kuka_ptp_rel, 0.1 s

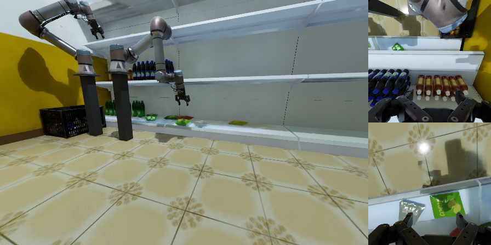R joints 2 -25 110 -178 -72 -75, 237 -736 -745, 32 -4 -95, 21 98 2, 87. L joints 50 -146 113 -78 -72 -36, 262 271 -36, 47 1 -88, 0 100 1, 88. Camera -991 -1208 -608, 91 35 -23, 36 -93 0

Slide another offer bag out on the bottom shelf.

R: PTP_REL {A1 0.15, A2 0.69, A3 -0.40, A4 -0.38, A5 -0.05, A6 0.28}
R: GRIP(87.6)
L: GRIP(87.6)
